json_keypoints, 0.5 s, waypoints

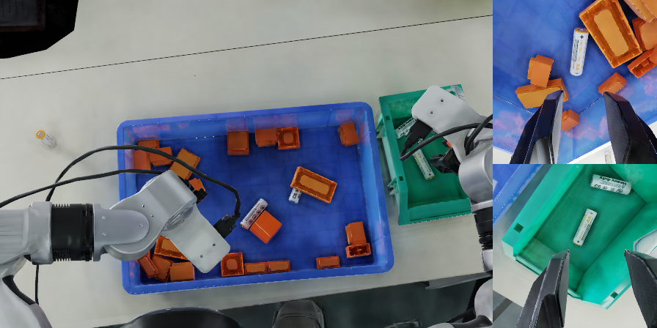R 289 -333 105, 23 9 -97, 69 -71 10, 40. L 239 42 77, 12 5 -99, -61 79 -3, 30. Camera 75 -42 932, 26 -2 -97, -9 -100 0
{"right": {"points": [261.1, -344.2, 221.1, 267.7, -311.6, 101.9, 309.5, -354.7, 107.7]}, "left": {"points": [224.8, 35.6, 195.8, 223.8, 61.3, 76.0, 254.1, 22.2, 77.6]}}

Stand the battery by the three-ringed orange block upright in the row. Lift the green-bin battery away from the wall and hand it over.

{"right": {"points": [268.8, -339.7, 216.3, 267.2, -313.7, 95.3, 314.1, -352.0, 101.8]}, "left": {"points": [222.6, 25.6, 192.9, 226.1, 59.5, 75.1, 253.6, 17.4, 74.5]}}
